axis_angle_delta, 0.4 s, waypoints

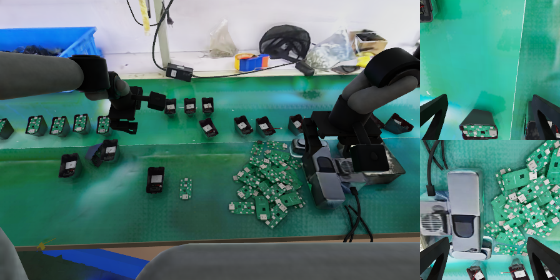R 356 -195 160, 0 -3 -100, 3 100 -3, 78. L 548 286 97, 31 1 -95, -95 -1 -31, 85. Base. Camera 65 58 505, 69 0 -72, 0 -100 -1

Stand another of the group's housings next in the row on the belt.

right position: 0.0 0.0 0.0; rotation: -0.78 -0.12 -0.62 0.1; gripper: 7.8
left position: -7.3 5.5 -0.1; rotation: -0.62 0.34 0.71 0.8; gripper: 8.7
base: 0.0 0.0 0.0
